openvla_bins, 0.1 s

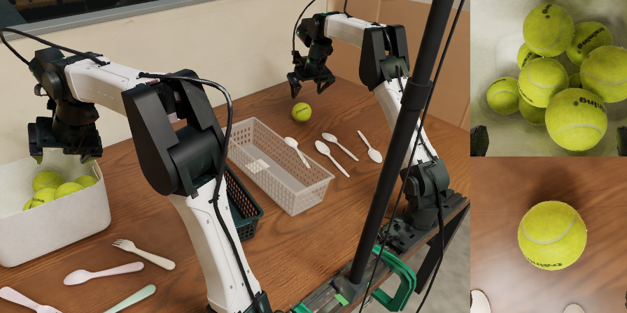R 233 -207 1176, -9 66 74, 93 -21 30, 92. L -353 4 735, -48 56 68, 83 2 56, 77. Camera 655, 1 -80 -60

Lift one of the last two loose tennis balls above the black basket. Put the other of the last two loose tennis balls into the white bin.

128 128 128 128 128 128 255 144 120 142 135 138 121 254
